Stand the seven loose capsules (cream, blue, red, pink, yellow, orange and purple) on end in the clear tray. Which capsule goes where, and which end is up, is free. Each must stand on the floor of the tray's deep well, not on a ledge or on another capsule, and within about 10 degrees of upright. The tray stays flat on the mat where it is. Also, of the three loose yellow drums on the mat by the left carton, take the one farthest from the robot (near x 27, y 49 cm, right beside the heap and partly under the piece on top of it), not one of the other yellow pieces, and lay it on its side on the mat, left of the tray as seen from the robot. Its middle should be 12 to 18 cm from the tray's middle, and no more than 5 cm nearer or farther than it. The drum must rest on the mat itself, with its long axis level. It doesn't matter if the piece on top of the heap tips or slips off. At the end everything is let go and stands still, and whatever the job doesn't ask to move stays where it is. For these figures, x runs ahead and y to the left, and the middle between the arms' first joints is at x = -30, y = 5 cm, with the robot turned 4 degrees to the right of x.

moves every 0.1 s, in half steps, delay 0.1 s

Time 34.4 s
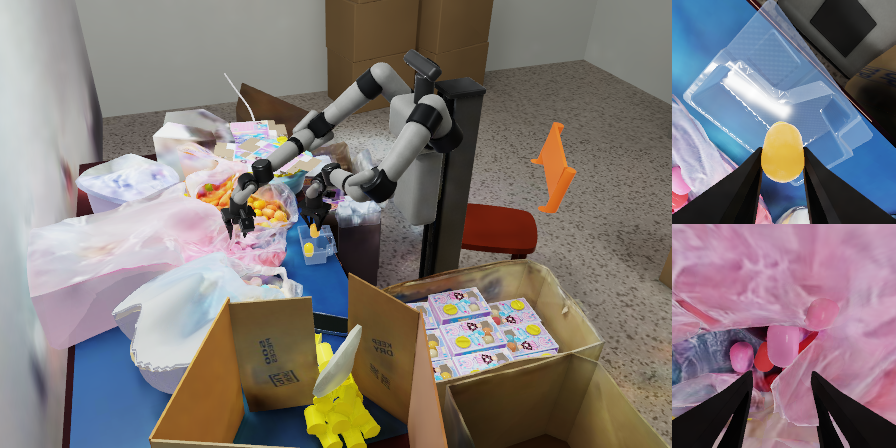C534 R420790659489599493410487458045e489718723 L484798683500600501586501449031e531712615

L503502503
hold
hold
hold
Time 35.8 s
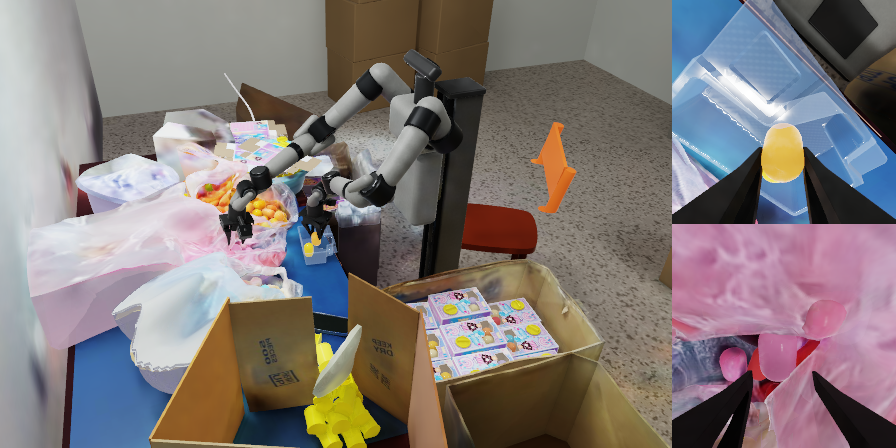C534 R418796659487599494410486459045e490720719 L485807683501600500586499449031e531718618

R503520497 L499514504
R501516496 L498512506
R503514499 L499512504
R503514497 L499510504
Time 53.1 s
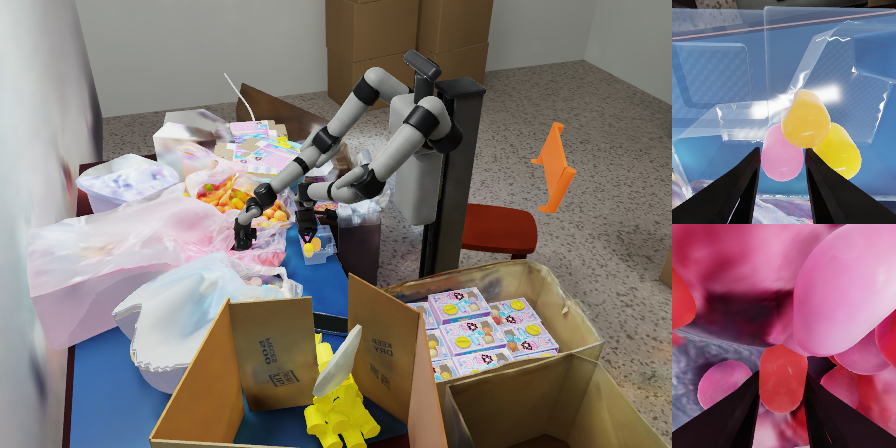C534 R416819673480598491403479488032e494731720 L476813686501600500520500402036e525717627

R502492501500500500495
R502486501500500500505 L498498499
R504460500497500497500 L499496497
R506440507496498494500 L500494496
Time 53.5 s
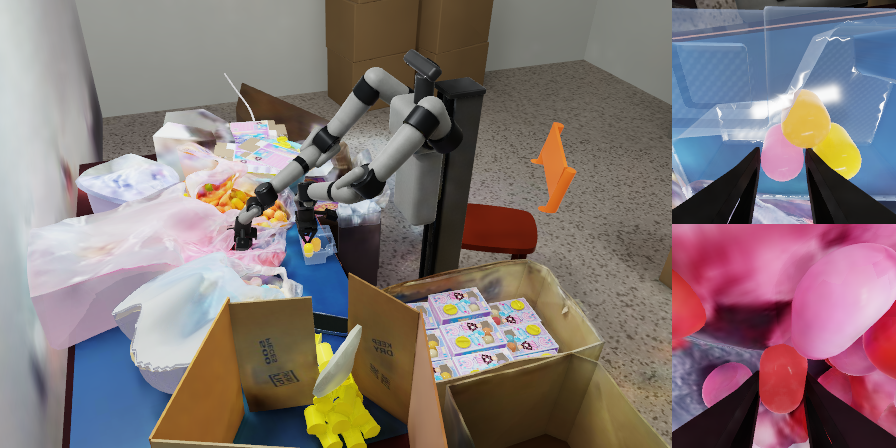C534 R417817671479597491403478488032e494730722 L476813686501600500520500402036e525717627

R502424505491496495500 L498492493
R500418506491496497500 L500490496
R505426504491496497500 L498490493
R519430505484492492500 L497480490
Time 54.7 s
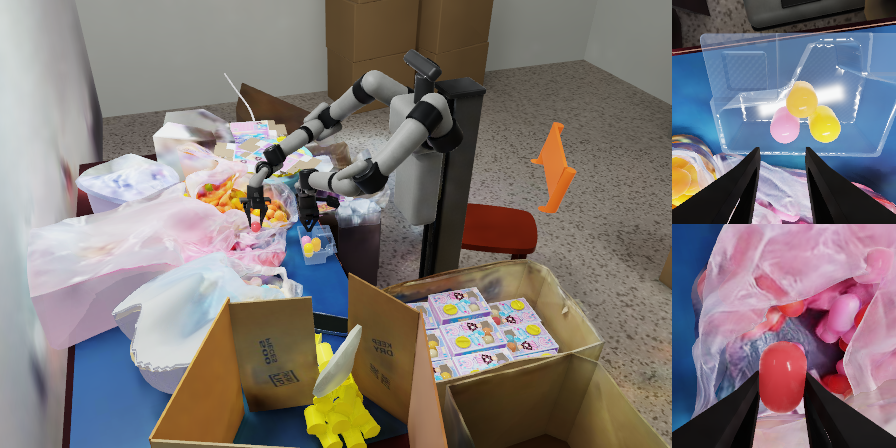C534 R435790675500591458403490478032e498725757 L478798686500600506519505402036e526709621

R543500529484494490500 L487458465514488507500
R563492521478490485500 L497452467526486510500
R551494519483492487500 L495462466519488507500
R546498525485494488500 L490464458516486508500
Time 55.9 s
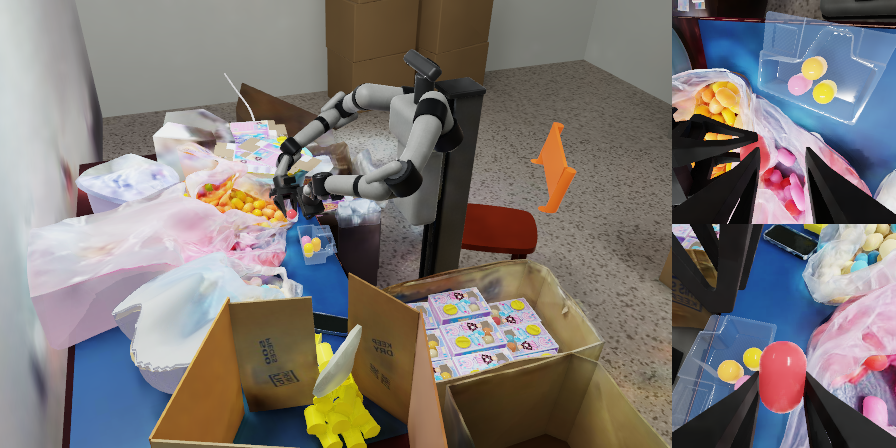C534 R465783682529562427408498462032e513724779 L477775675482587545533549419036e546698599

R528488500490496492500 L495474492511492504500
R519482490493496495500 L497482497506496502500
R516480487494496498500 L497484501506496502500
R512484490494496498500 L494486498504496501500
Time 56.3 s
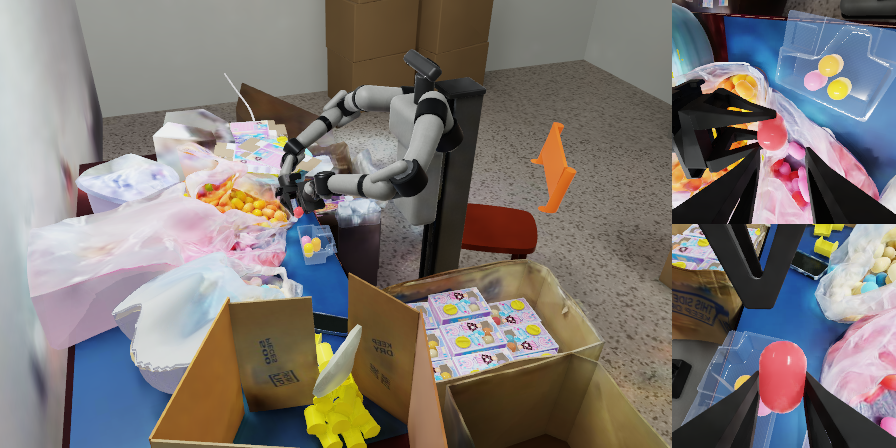C534 R470781681533556424409500459032e514723780 L477770675478583551534555424036e549696597

R509486493 L494488498504496501500
R506490496 L493492495
R506490496498498499500 L495494496
R504490495 L495496496
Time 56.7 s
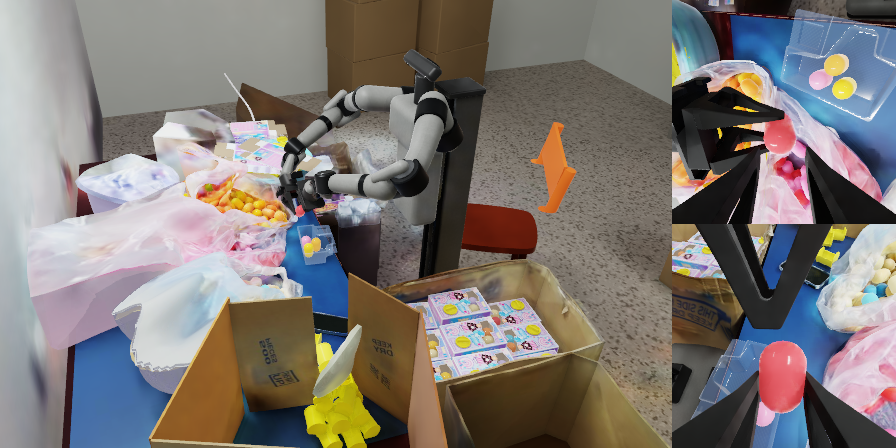C534 R472779680535554423409499458032e514723780 L476769675477582552534557425036e550696597

R505490493498498499500 L495496496
R505490493 L498496495
R505490493497498497500 L497496497
R504492495 L497496497
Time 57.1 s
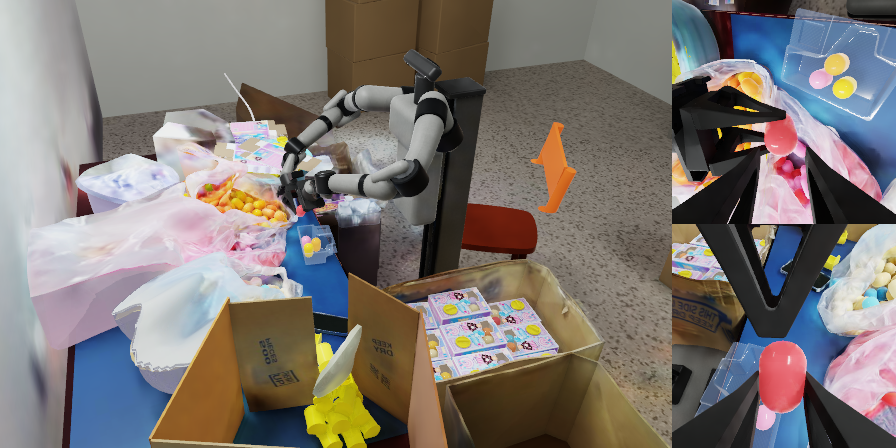C534 R473778679535553423409499458032e514723780 L476769675477582552535557426036e550696597

R501496498 L497498497
R501496498
hold
hold
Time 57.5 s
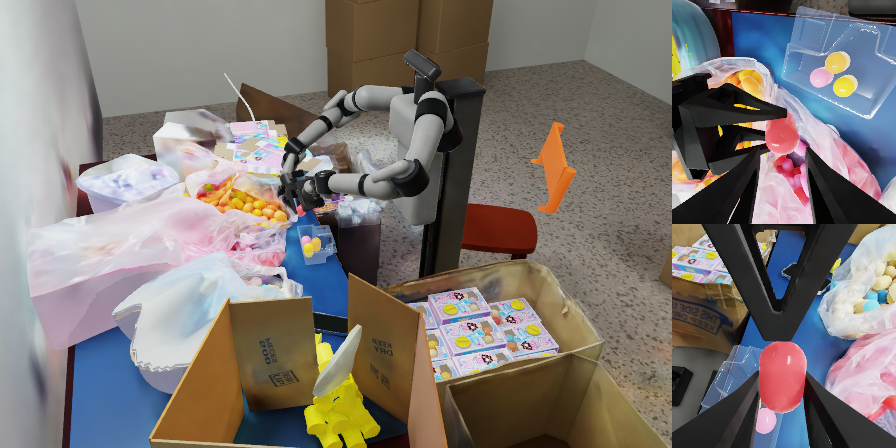C534 R473777678536552423410499457032e514723780 L476769675476582552535557426036e550696597

hold
hold
hold
R501496496 L500500500500500500513
R505490493 L500500500500500500513
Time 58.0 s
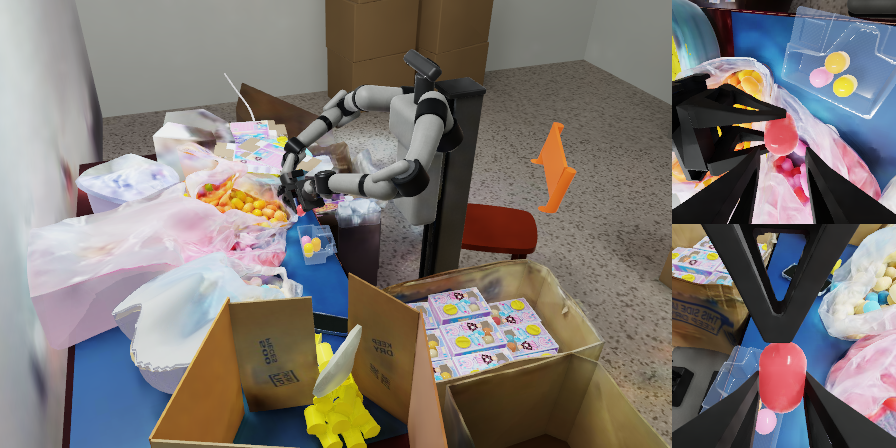C534 R473777678536552423410499457032e514723780 L476769674476582552535557426038e550696597

R508484490 L502500501500500500507
R509482486
R506484489
R505488493
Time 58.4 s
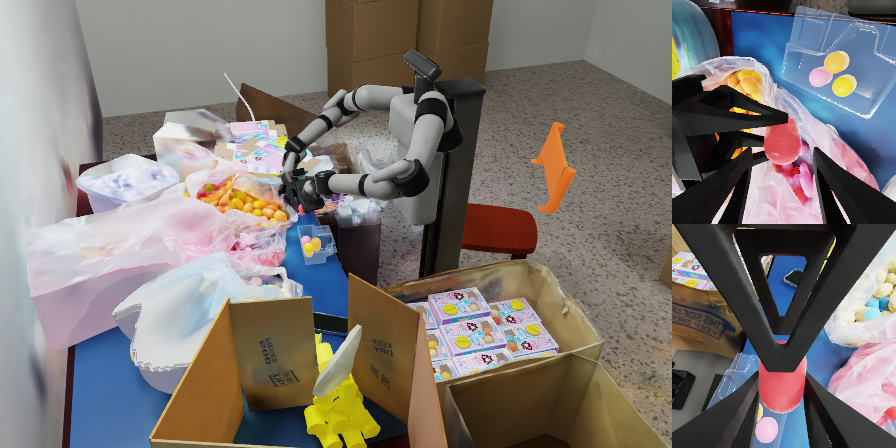C534 R475774676537552423410500456032e514722780 L476769674476582552535557426048e550696597

R505490493
R503494497
R503494497
R504492495
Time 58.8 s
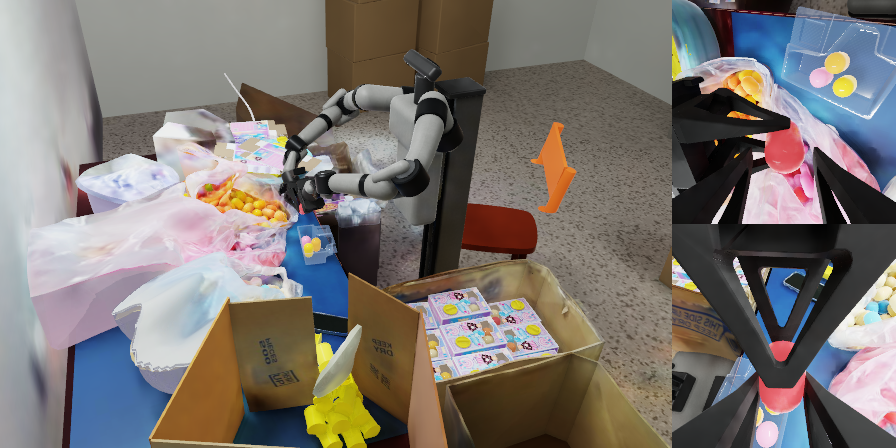C534 R475773675537551423410500456032e514722780 L476769674476582552535557426048e550696597

R505490493
R504492495
R501496498
hold
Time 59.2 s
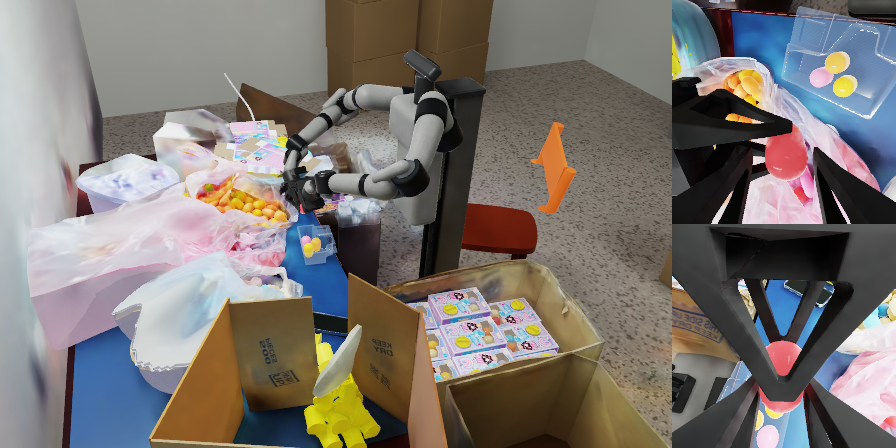C534 R476772674537551423410500456032e513721780 L476769674476582552535557426048e550696597

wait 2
L498500499500500500495
L498500499500500500495
L500500500500500500490
L500500500500502500490
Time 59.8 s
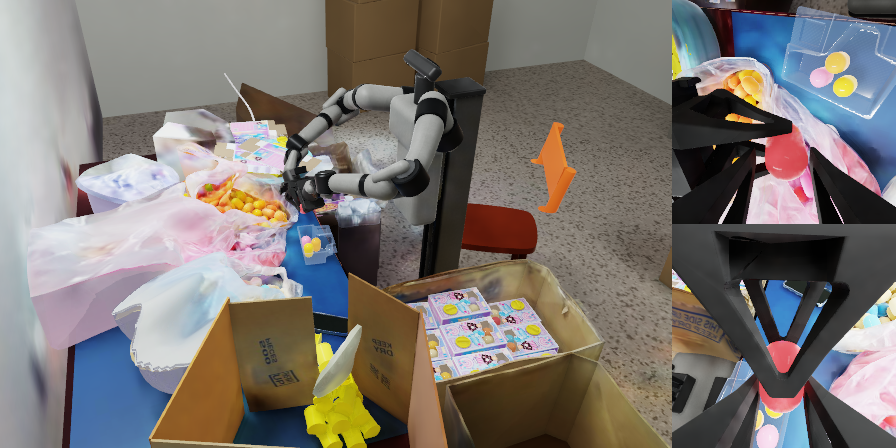C534 R476772674537552423410500457032e513721780 L476769674476582552535557426041e550696597

L500500500500500500490
L499498502500500500490
L501498503500502500490
L501498503500502500490
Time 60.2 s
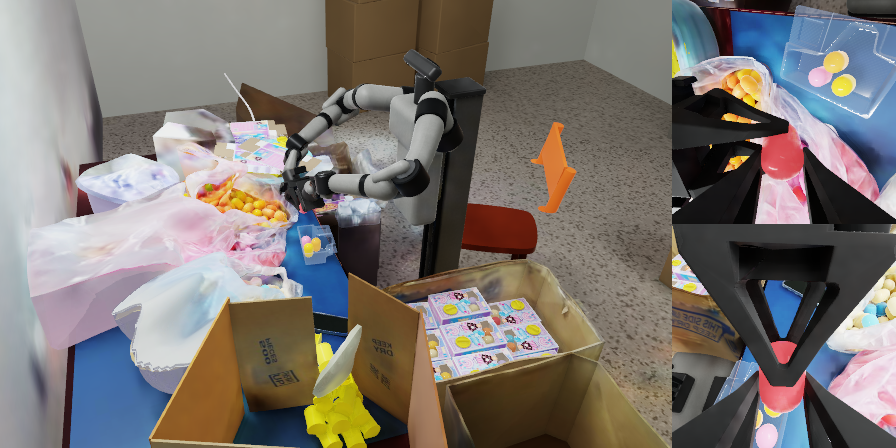C534 R476771674536552423410499457032e513721780 L476769674476582552535557426031e550696597

L500500500500500500495
L500500500500500500495
L500500500500500500495
L500500500500500500505
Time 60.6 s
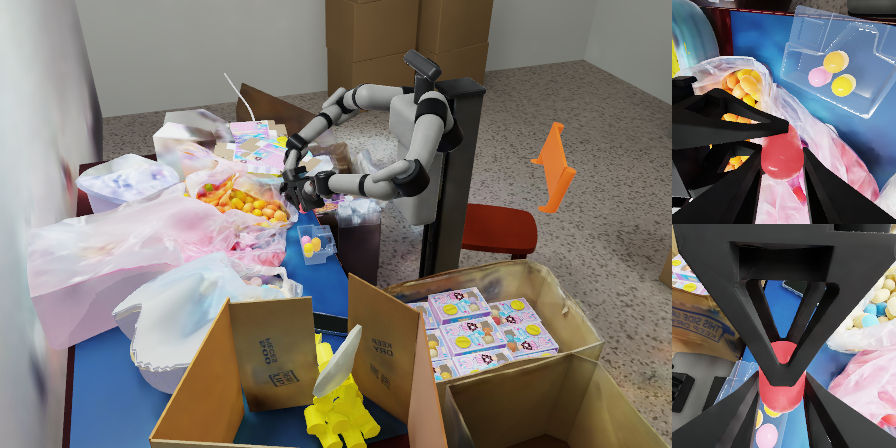C534 R476771674536552423410499457032e513721781 L476769674476582552535557426031e550696597

L500500500
hold
R494492511499500502514
R488484521501500503513
R465482536506504507509
R445484546510506512500
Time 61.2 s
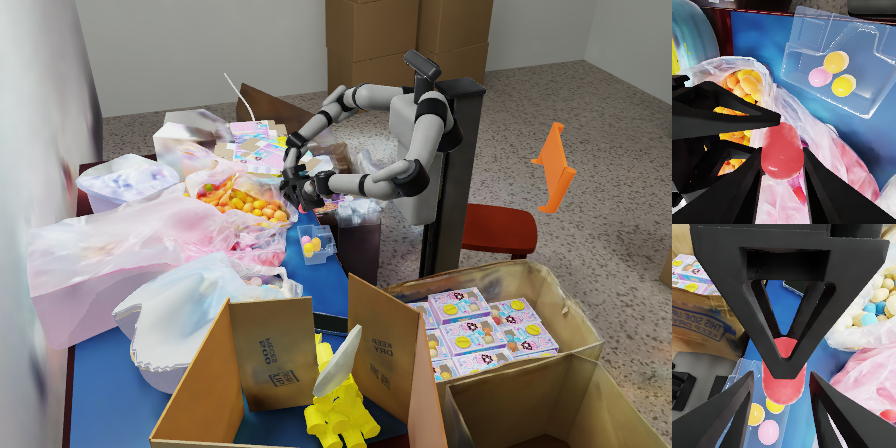C534 R475770677536553423409500458043e513718781 L476769674476582552535557426031e550696597

R429492538517508519500 L499500502
R419502530521512523500 L499502502
R442506519517508517500
R439502514515508518500 L500506504496502499500
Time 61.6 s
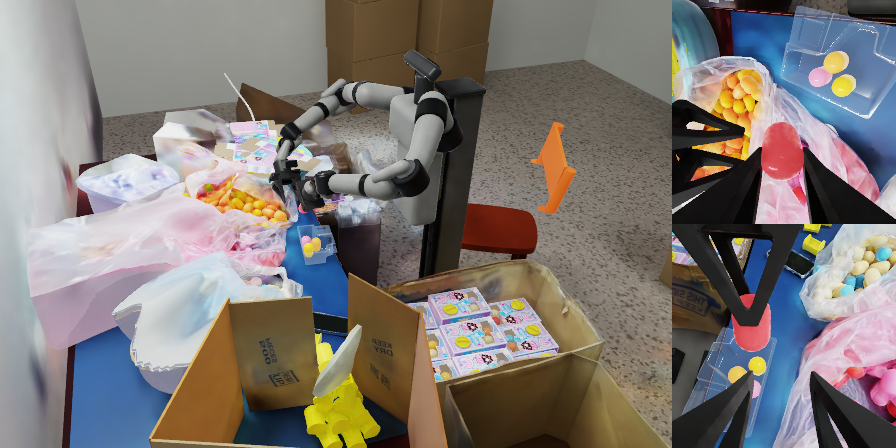C534 R464769683526565428408494461043e512714782 L476769674476582552535557426031e550696597

R425508517520510522500 L501510509494504498500
R439506516515510518500 L501508509494504498500
R440502512513508517500 L501514515490504498500
R429508519520510522500 L501524520484508496500
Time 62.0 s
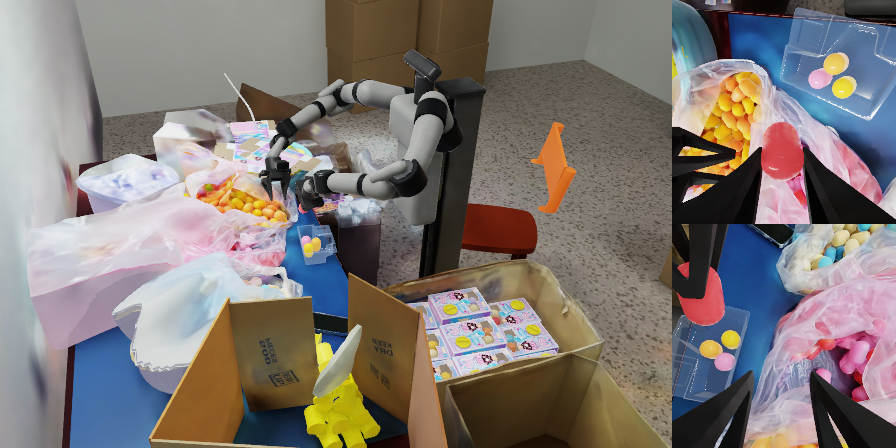C534 R452770685513575435408486465043e510714780 L476770676478584550535555424031e548697598

R441504515515510516500 L503522520486508497500
R443500511513508517500 L501522522484508496500
R430508517520510522500 L500528523481510495500
R443508515515510516500 L500522523486508497500
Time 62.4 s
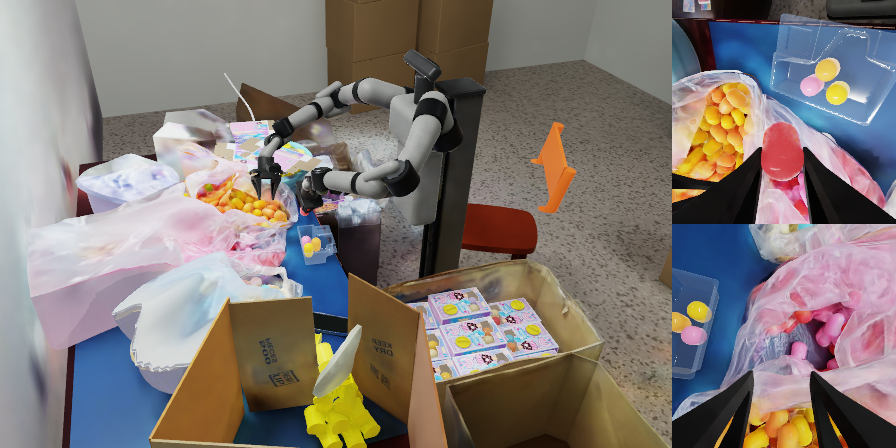C534 R441771688499583444408477468043e507715777 L476775679483589542532546417031e544698601

R443500511513508516500 L501520526486508497500
R427506518520510522500 L502530524478510496500
R441504515515510516500 L502524522484510498500
R445502510513508516500 L502520529484510496500
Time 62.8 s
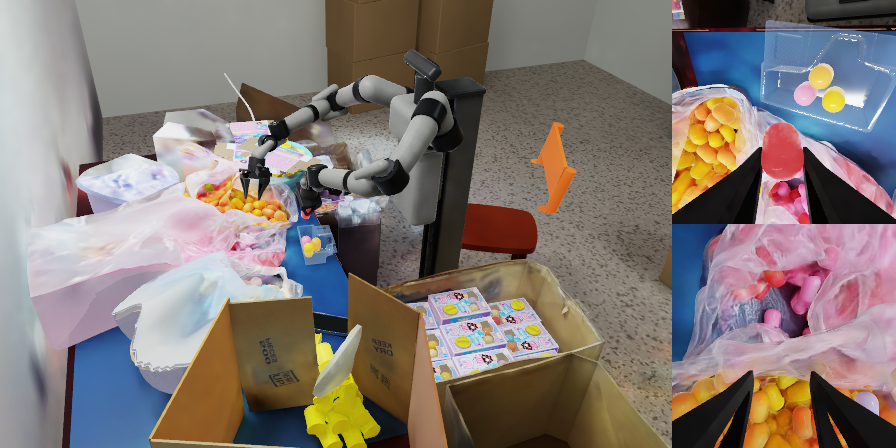C534 R429773691485588454409469470043e504716773 L477780684488594533528535411031e537700606

R429506519518510521500 L500528523479510494500
R443506515515508516500 L502524524484508496500
R445502512515508516500 L504520529486510497500
R430504517518510521500 L504530525481510495500
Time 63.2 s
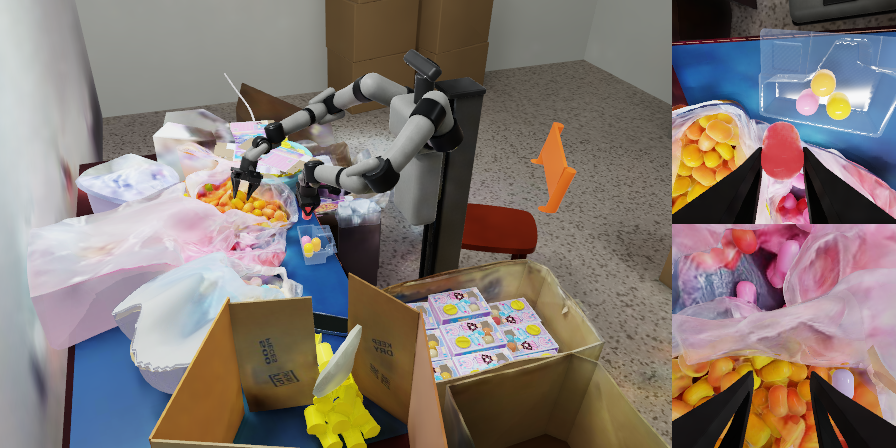C534 R419774694473590465412462471043e501718768 L477784689493597523524524406031e532702612

R444504513513508516500 L502524522484508496500
R445504510512508515500 L506522525488510498500
R431508513515508518500 L506532519484510496500
R432510516513508516500 L508534518485508494500
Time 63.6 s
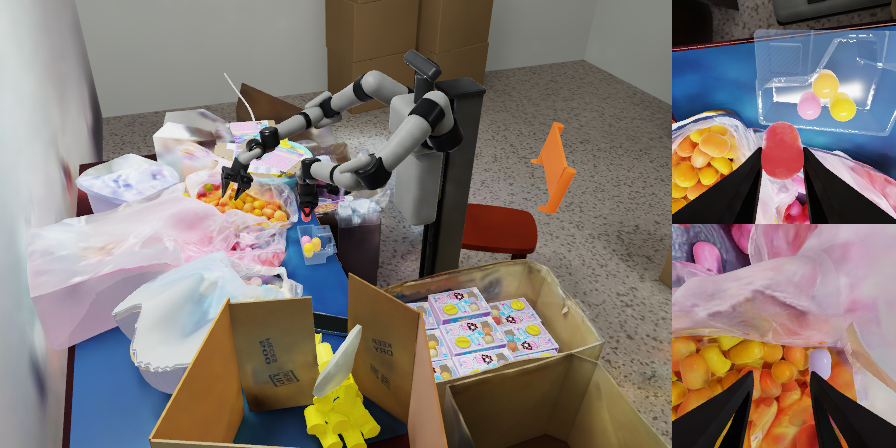C534 R407775697461589477415455472043e498719762 L476788692496599513520513403031e527704619

R443510509510506512500 L508526520489508496500
R450508503509504512500 L504522512492506497500
R456508503507502509500 L504522506492504497500
R463506503506502507500 L506518507492504497500
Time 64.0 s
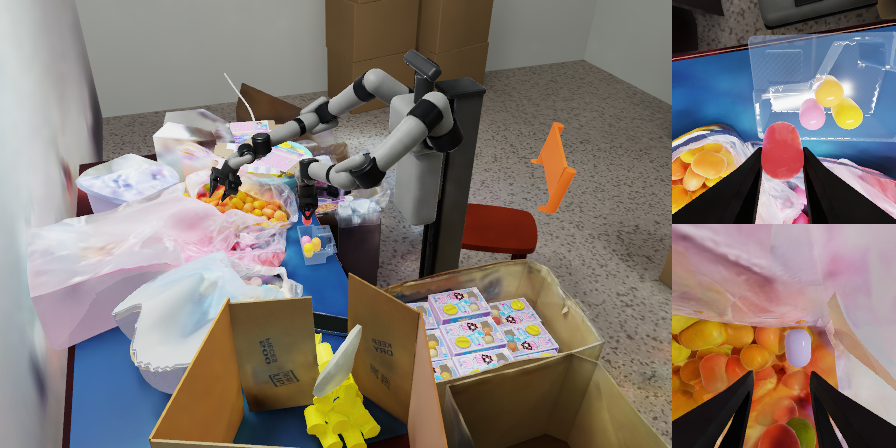C534 R396778699453587485418450472043e495720755 L476793695498600506517506402031e524707624

R468504505506502507500 L506514507494504498500
R475500504504502506500 L506510507
R478498502 L504512501496504499500
R479498505502502505500 L504514500
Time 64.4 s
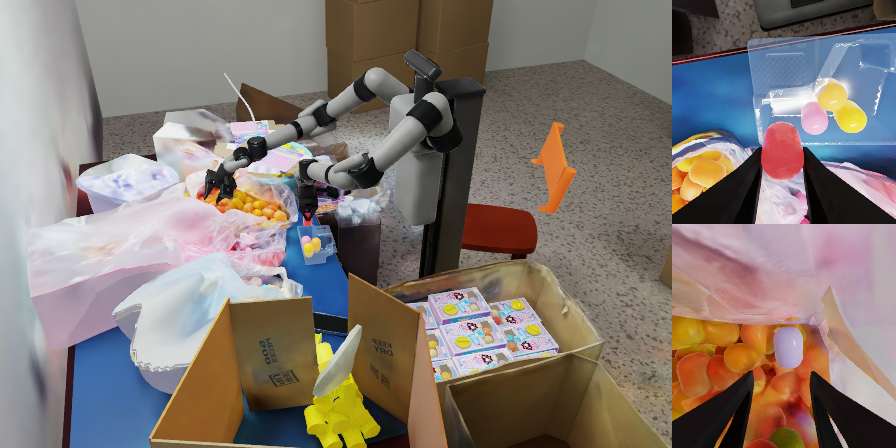C534 R392779699450586489419449471043e493721750 L477795696499600504515504401031e523708627

R481498506502502505500 L504514500
R485500505 L506512500496502499500
R485500505503502503500 L504512501
R483500506 L503510503
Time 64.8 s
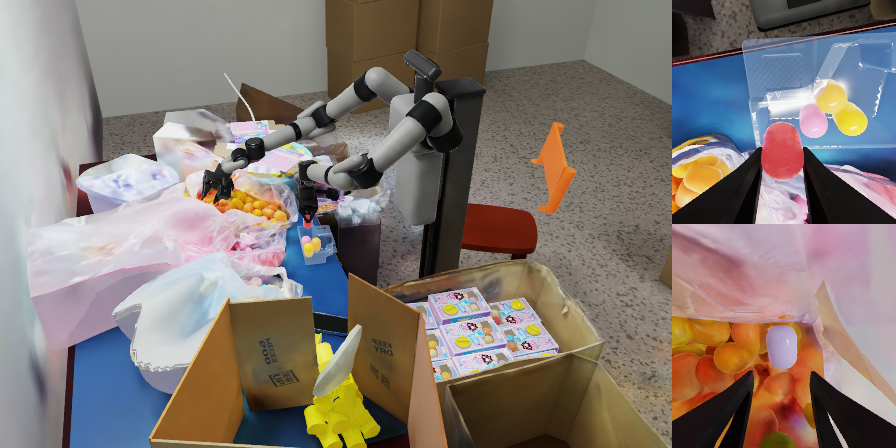C534 R389780700449585490420448471043e492721748 L477797695500600502515502401031e522709628

R484500503 L504510501496504499500
R488498504 L504508500
R492496505 L504506500
R494496504 L504504500
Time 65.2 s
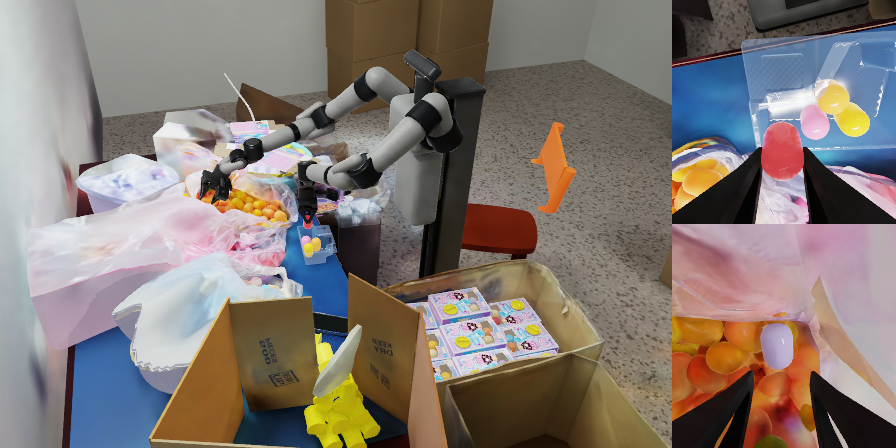C534 R388780700448585491420448471043e492721746 L477798696500600501514501401031e522709629

R493498506 L504504500
R495498507 L504504500
R495498507 L504506500
R496498505 L504504500
R496500505
hold
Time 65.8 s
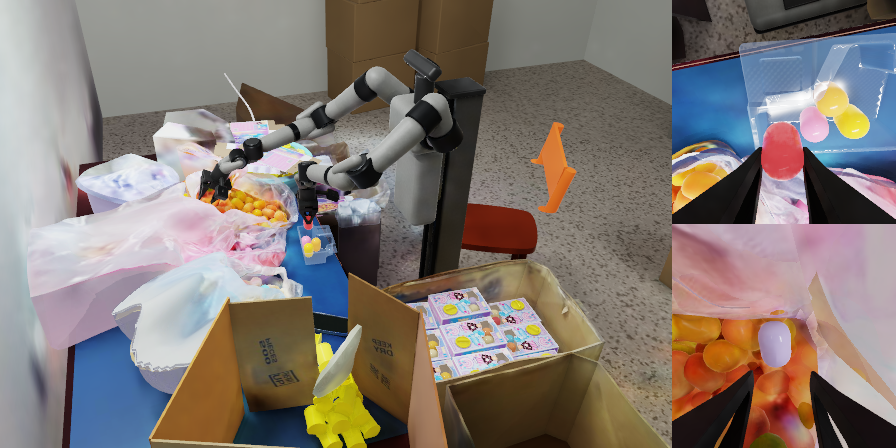C534 R387780700448585491420448471043e492721746 L477798696501600501513500401031e522709629

hold
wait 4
R498504499 L497504501
R496508499 L497506503
R494516500501500496500 L496516505
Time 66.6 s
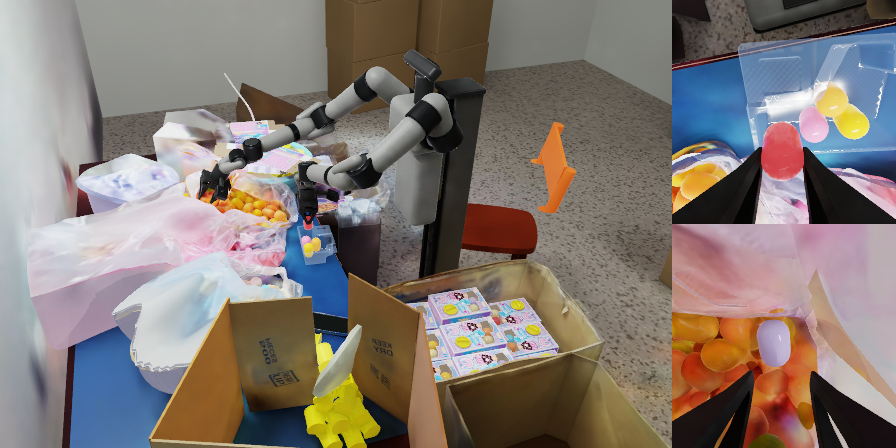C534 R387780701447585491420447471043e492721745 L477799696501600500513500401031e522710629

R494518500 L496524505
R492522497502500494500 L500532504
R489526496503500492500 L502532505
R489526494502500494500 L502532505
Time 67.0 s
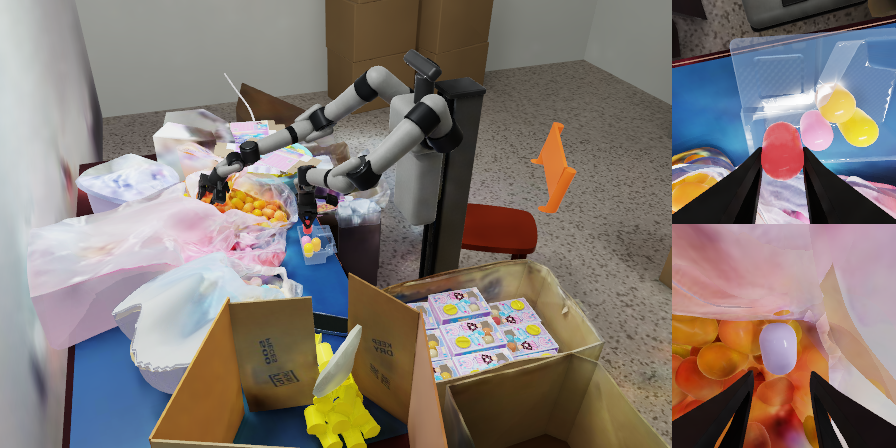C534 R385785701450586493418451470043e490721741 L477804695500600499513499401031e522712631

R491520490500500496500 L500528504
R493516489500500496500 L500520506
R496510494 L500516506
R496508492501498498500 L500512506
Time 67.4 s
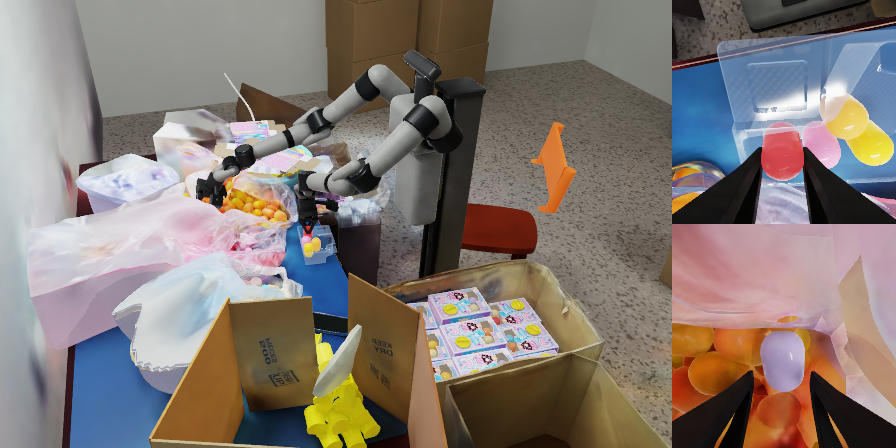C534 R383789701453588494417454470043e489720732 L477809695501600499513499401031e522715633

R497508497 L500512504
R497506497 L500512504
R498506495501500498500 L500510504
R498506495 L500510504
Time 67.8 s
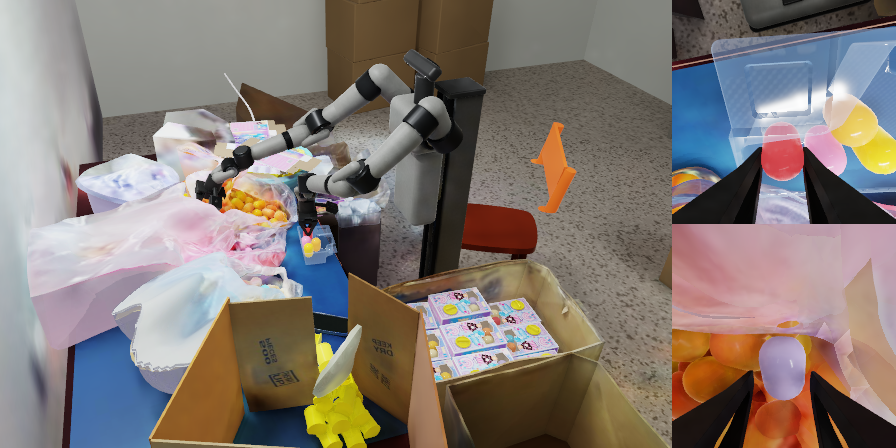C534 R382791701454589495416455469043e488719728 L477811696501600499513499401031e522716634

R498508495500500496500 L500510504
R500508496 L501508503
R505512491 L500504504
R510516489
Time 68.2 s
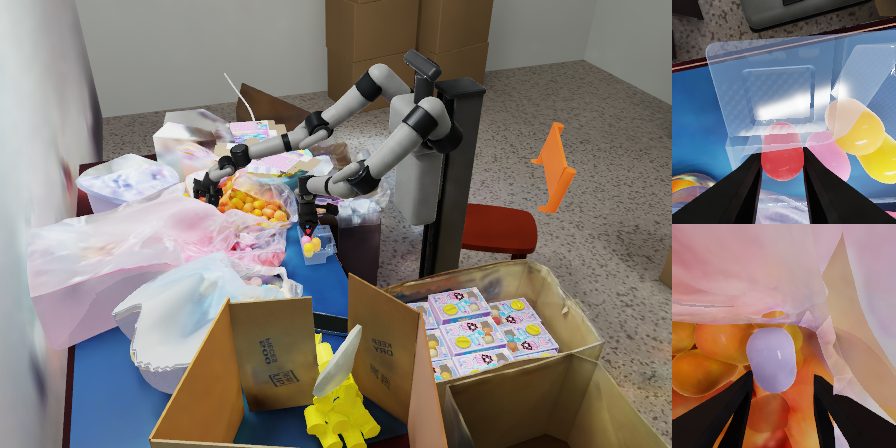C534 R380790702454589495416455470044e488719723 L477813696501600500513499401031e522717634

R508510496
R507510498
R506510500
R506510502
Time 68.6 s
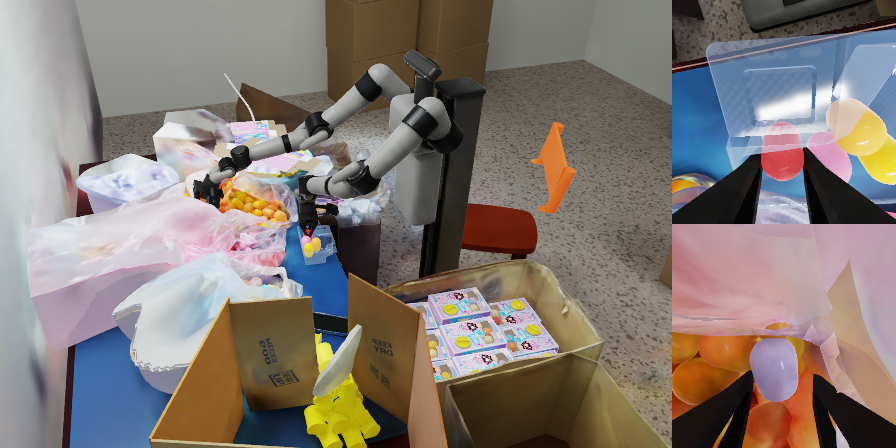C534 R380790700454589494416455469044e488719723 L477813696501600500513500401031e522717635

R506508502
R504506501
R502506501
R502506501
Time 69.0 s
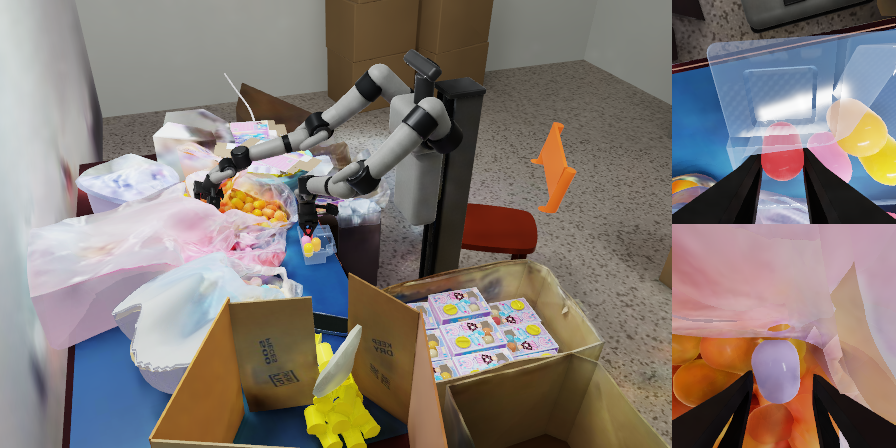C534 R381790700455589494416455470044e488719723 L477813696501600500513500401031e522718635

R504506501
R503504503
R502504501
hold
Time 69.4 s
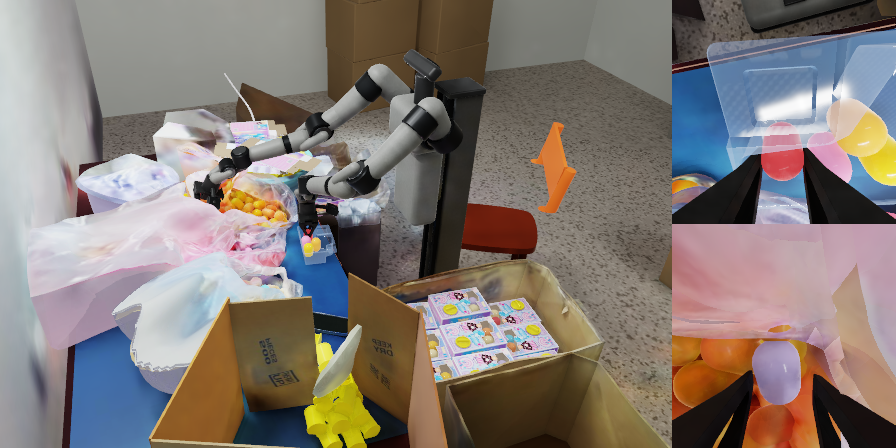C534 R381791700455589495416455469044e488720723 L477813696501600500513500401031e522718635

R501504503
R501502503
hold
R501502503500500500495 L500500500500500500514
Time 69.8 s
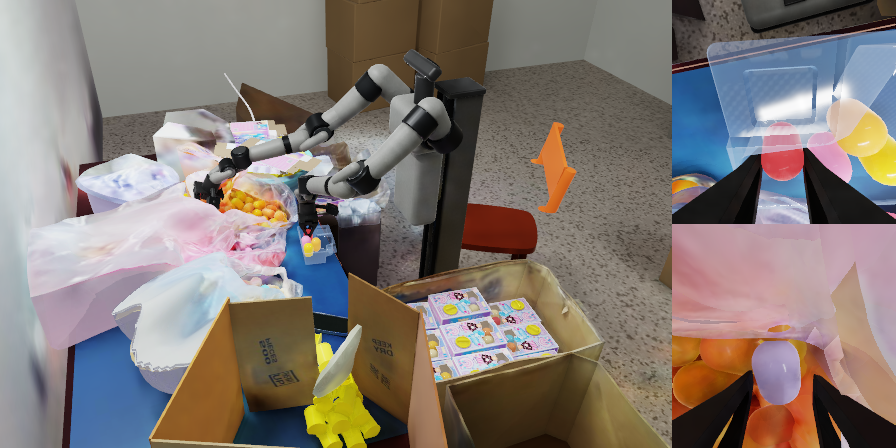C534 R381791700455589494416455470044e488720722 L477813696501600500513500401031e522718635

R502502501500500500495 L501500498500500500505
R501500498500500500490
R500498500500500500490
R497498501499502502490
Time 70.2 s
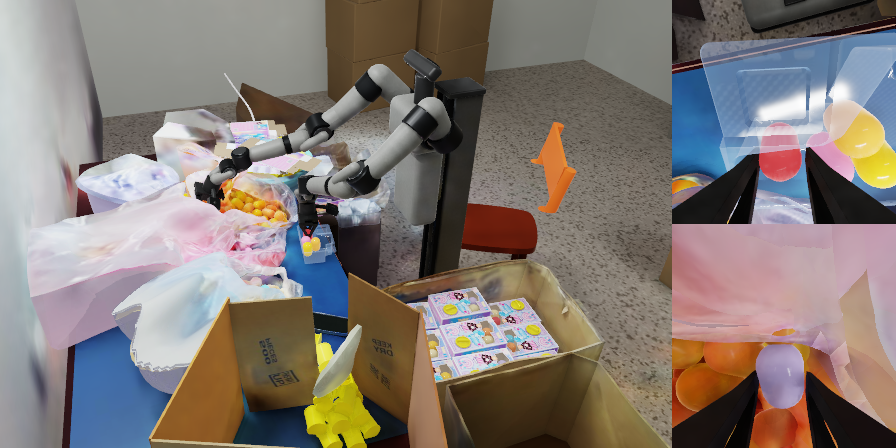C534 R381791700455589494416456469034e488720723 L477813696501600500513500401036e522718635

R497496501499502502490
R498496499499500502495
R498496499500500500495
R499488502500500500495
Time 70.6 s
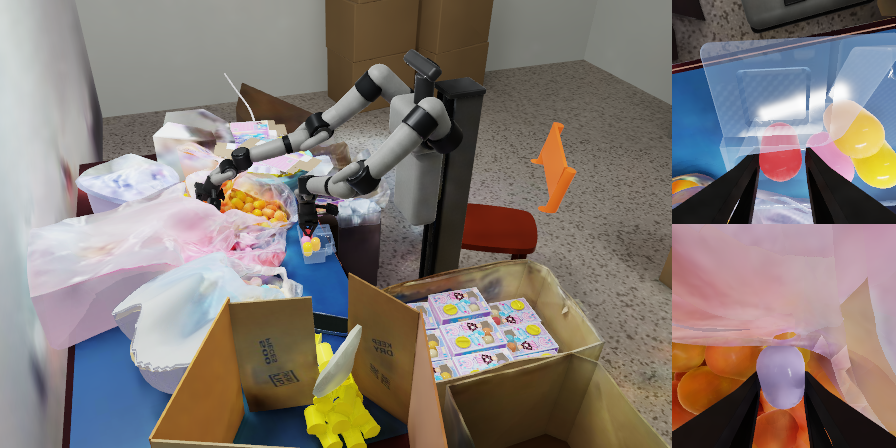C534 R381792700455589494416455469032e488719723 L477813696501600500513500401036e522718635

R503484503500500500505 L500498500
R505468504497498497500 L499496497
R503452510493498495500 L499494497
R514444507487496489500 L500492496
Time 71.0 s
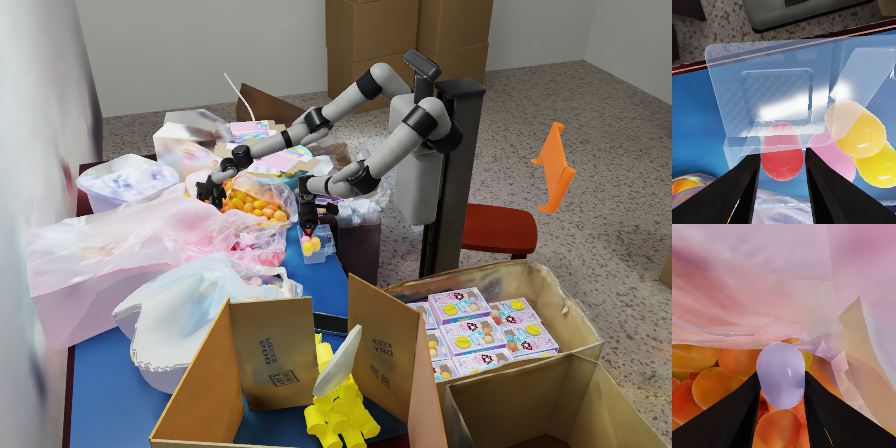C534 R384790698459591491415458468032e487715728 L477813697501600501512501401036e522717635

R528442500480494484500e499458566 L501488492
R545458499482494485500e507464575 L499480491
R556474499485494488500 L499476491
R561486497485494488500 L497474490
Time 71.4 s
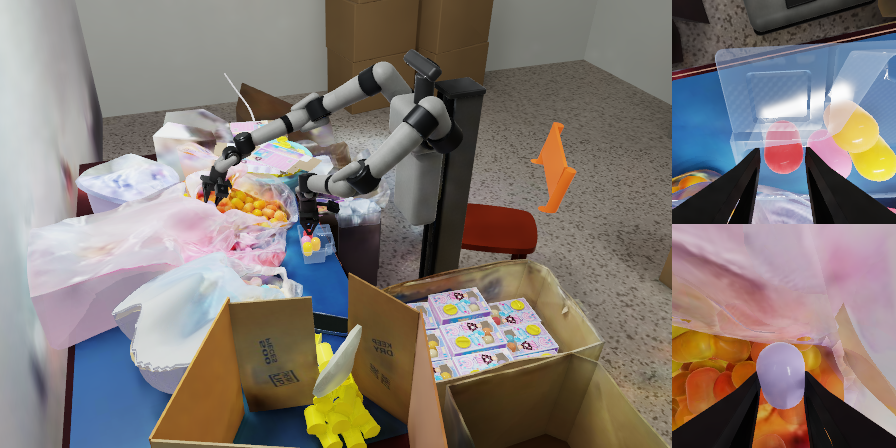C534 R393783697470593478412465469032e488710741 L478810697501600501511501401036e522716633

R567494497486494486500 L495462490
R572500496487496484500 L492452486499496502500
R575498493487494484500 L490446486501494503500
R546498496491496490500 L493468485
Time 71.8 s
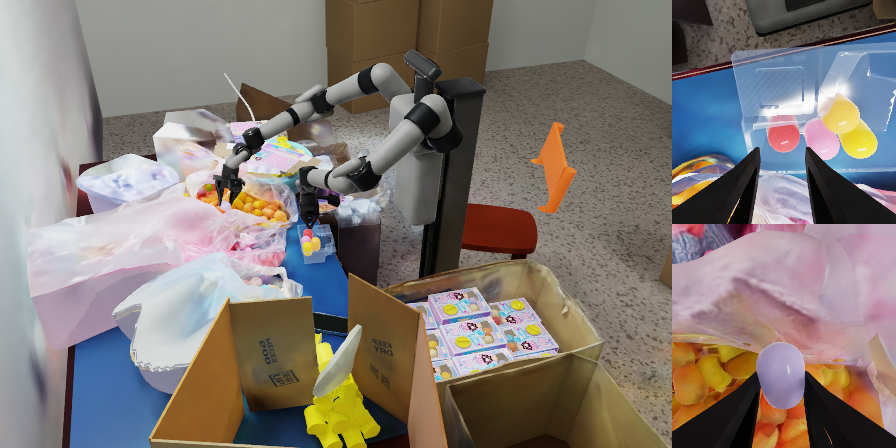C534 R407782695481592467410470469032e492708753 L478802697501600502511502401036e522712630

R546498498491496490500 L494472476505494504500
R564496487488494487500 L497466469511492504500
R578496486486494486500 L492456463513488505500
R550500493491496490500 L490472471508490503500
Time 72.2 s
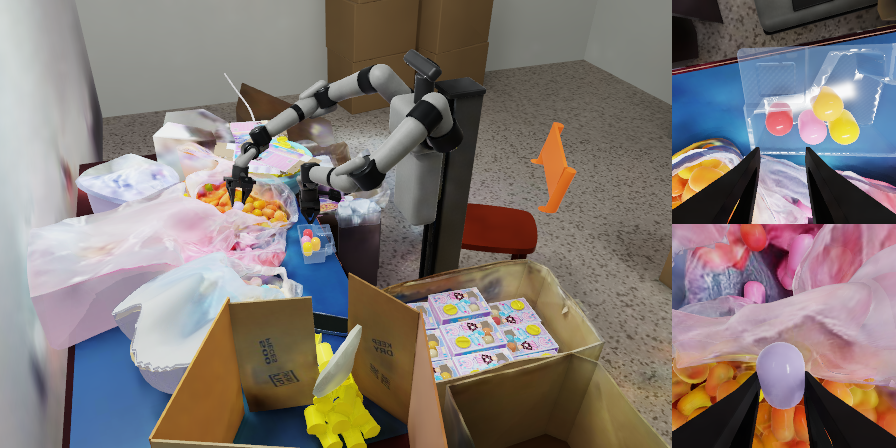C534 R418782693491591459408476468032e495706760 L479796694499600508514508401036e525708624

R546500496491498490500 L494476470511490504500
R562496489485496488500 L495470466518488504500
R576496483484492486500e522498538 L492462452519486507500
R551500493491496490500e516502525 L489476460511490506500
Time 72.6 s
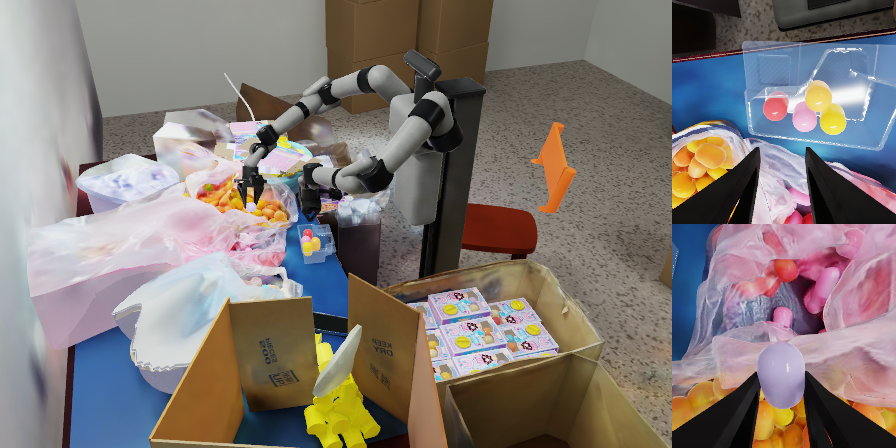C534 R430782692499588452408481467032e498705766 L478790689496598519519519404036e529704616

R552500491491496490500 L495478466511490504500
R564494487485494488500 L495468466518488504500
R577494481484492486500 L492462457519486507500
R552502491491496488500 L491478460511490504500
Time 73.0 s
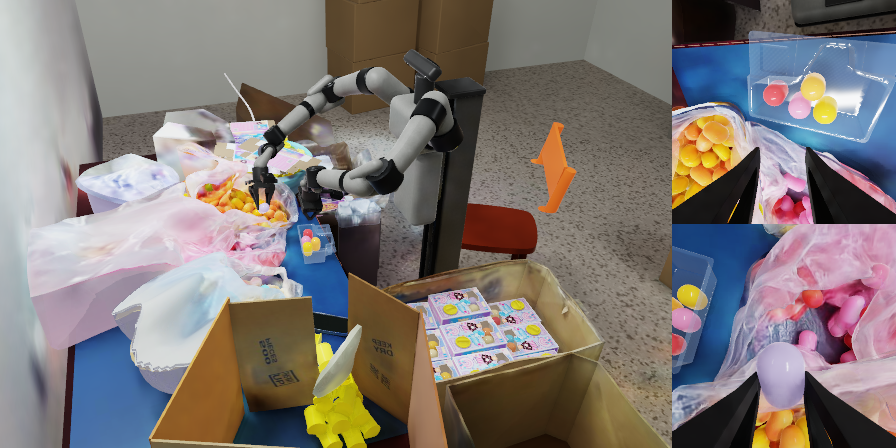C534 R441782690508583445408486464032e501705770 L478784684491595530525531408036e535701608

R552500491489496490500 L495476468511490504500
R565492486485496488500 L497466469517490506500
R578494484484494486500 L496462460521488506500
R555502490491496488500 L494478464512490502500
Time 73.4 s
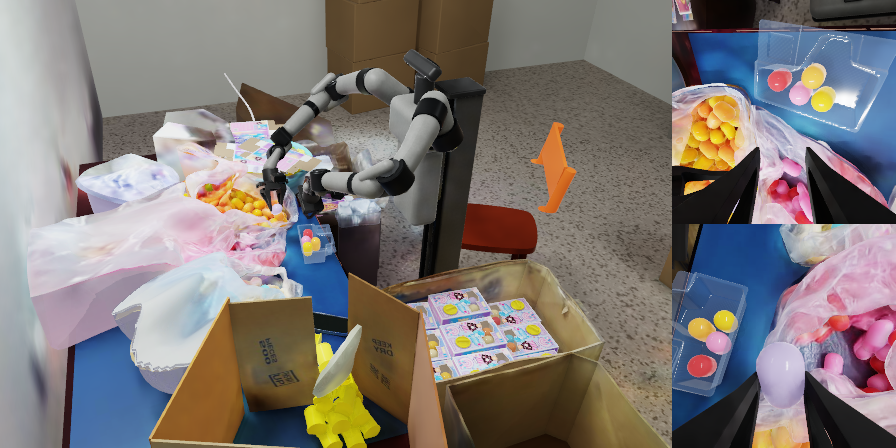C534 R453782688517577439408491462032e504704774 L478779678485591540529542414036e542698602

R549496488489498490500 L495474479511490504500
R557488483485496488500 L498466495516492504500
R562490482487494489500 L493464491516490504500
R545498489493498491500 L492480482509490503500
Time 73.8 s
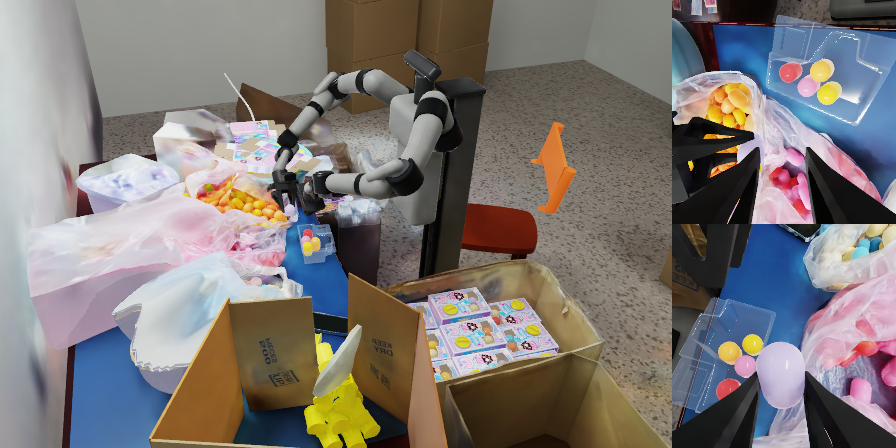C534 R463782686525571434409495459032e506704776 L477773675481586548532552421036e547696599

R530486481492498493500 L496486494508494503500
R523480479493498495500 L494486500506496502500
R523480477493498495500 L494486500504496501500
R521484482496498494500 L494490500504496501500
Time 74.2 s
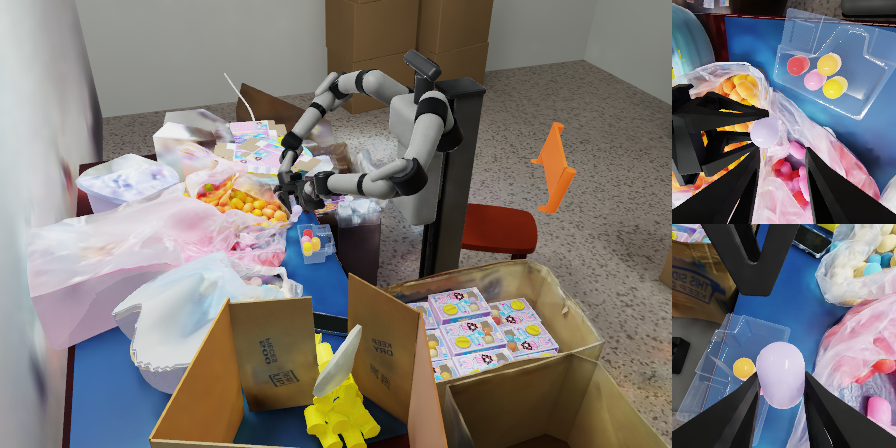C534 R469781683530567432409498458032e506704777 L477770674478583551533556424036e549695597

R516484485495500496500 L494492498
R514486486 L494492498502496501500
R511488487497498497500 L494494498
R509488488 L495496496
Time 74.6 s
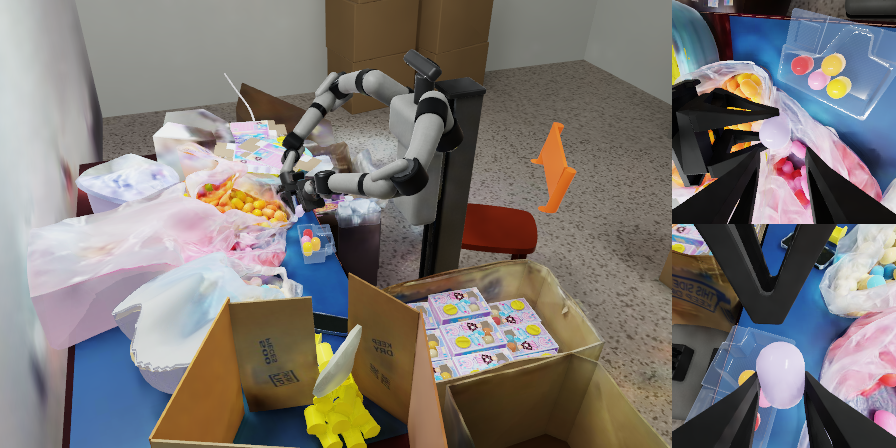C534 R471779681532565431410499457032e506704777 L476769675477582552534557425036e549695597

R507486488 L495496496
R507484488 L495496496
R509484486496500499500 L495496496
R509488488 L497498497
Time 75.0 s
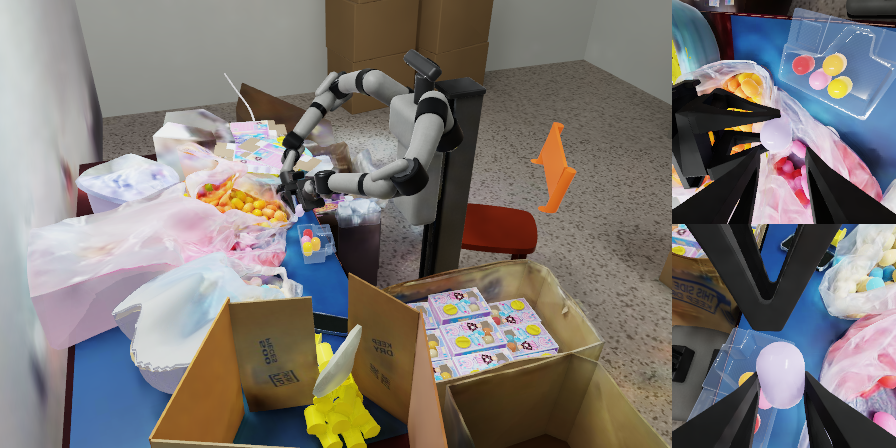C534 R471778681532564430409499458032e506703777 L476769675477582552534557425036e549695597

R507492492
R507492492
R507492492
R507492492
R502494494
